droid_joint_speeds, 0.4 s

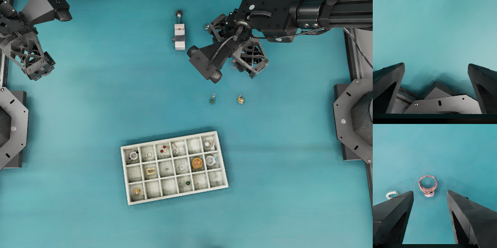R joints -26 15 22 0 53 -63, 158 -131 37, -1 -2 -100, 78 63 -2, 31. L joints 43 -22 49 0 64 7, 139 314 109, -1 1 -100, -81 -59 0, 63. Camera -152 -8 794, 20 0 -98, -2 -100 0

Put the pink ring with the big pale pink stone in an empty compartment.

[0.00, 0.00, 0.03, 0.01, -0.06, 0.03, 0.49, 0.00, 0.00, 0.00, 0.00, 0.00, 0.00, 0.01]
